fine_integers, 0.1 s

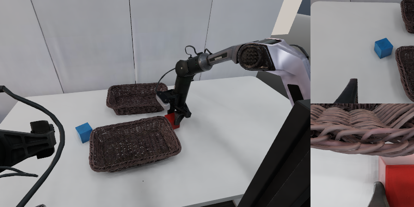R 393 -83 40, -5 17 -98, 98 21 -1, 49. L 116 303 296, 88 2 -48, 4 -100 2, 99. Camera -146 114 517, 80 -18 -58, -21 -98 0
39311,-8316,3973,-18860,-23255,-1464,4896,11613,30332,29568,-27026,-708,-15994,9920

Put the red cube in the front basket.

39028,-8026,3239,-18808,-23350,-1334,579,11615,30328,29572,-27027,-708,-15997,9920
